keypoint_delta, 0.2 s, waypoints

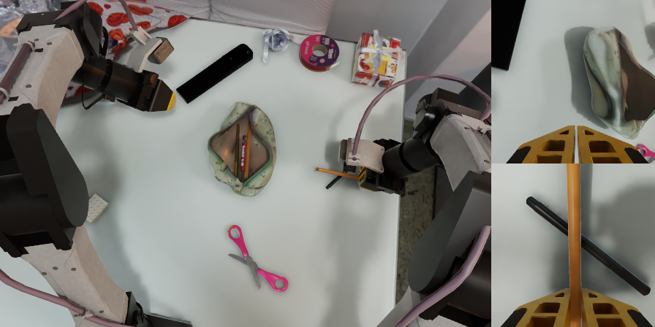R 242 683 230, -34 94 3, 18 4 98, 5. L -145 584 351, 66 75 8, 67 -53 -53, 0. Camera 701, 0 93 36, 100 0 0

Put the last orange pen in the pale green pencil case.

R491436498508503525513501514 L500500500
